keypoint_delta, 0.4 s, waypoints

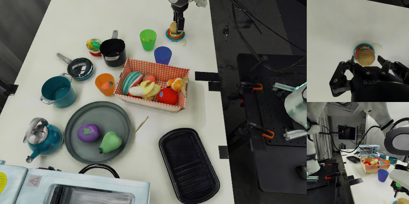R 115 686 769, 1 100 0, 10 0 -99, 88. Camera 739, 0 89 46, 100 0 0

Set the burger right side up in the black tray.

R500509501499499501499500501
